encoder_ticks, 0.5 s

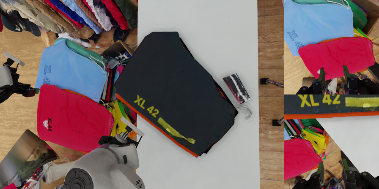R joints 38 20 11 -118 -4 143 84, 399 160 341, 4 8 -100, -52 -85 -9, 44. L joints 18 28 6 -102 -3 130 48, 603 563 344, 0 0 -100, -37 -93 0, 44. Camera 549 -97 1055, 4 26 -96, 1 -97 -26
2479,2270,2178,702,2001,3670,3008,44,2254,2370,2111,887,2010,3531,2596,44

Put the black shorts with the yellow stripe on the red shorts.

2413,2167,2152,548,2043,3706,2943,44,2153,2386,2072,909,2032,3525,2486,44
